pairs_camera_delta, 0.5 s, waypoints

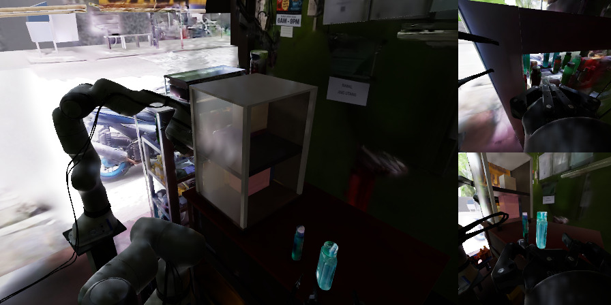R 253 332 667, 15 -46 87, 99 7 -13, 87. L -259 -107 1475, -39 -19 90, 91 -20 36, 0. Camera 677, 0 -89 -46

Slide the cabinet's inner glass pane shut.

R: position x=+0 y=+0 z=+0 grip=+1 | L: position x=+41 y=+20 z=-38 rotation rx=+0.0 ry=-0.3 rz=+0.0 grip=+52
